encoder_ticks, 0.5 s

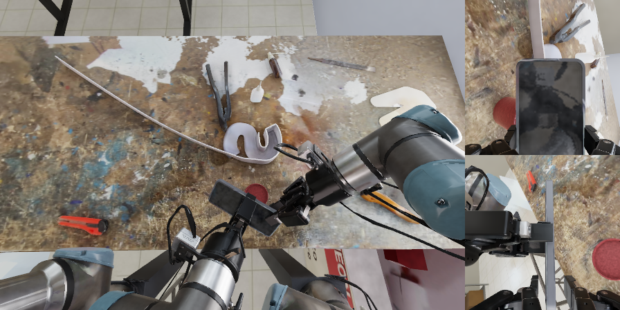R joints 69 -101 121 -67 -64 97, 276 -136 212, -41 64 -65, 60 -35 -72, 34. L joints 0 -107 144 -153 -53 38, 290 -71 194, 60 -35 -72, 62 -36 70, 77. Camera 294 -38 682, 25 -1 -97, -1 -100 1
2831,904,3425,1285,1325,3153,34,2043,828,3691,311,1446,2483,77

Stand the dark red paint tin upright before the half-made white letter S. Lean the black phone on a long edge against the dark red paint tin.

2835,905,3427,1283,1326,3154,0,2047,831,3685,313,1444,2487,55
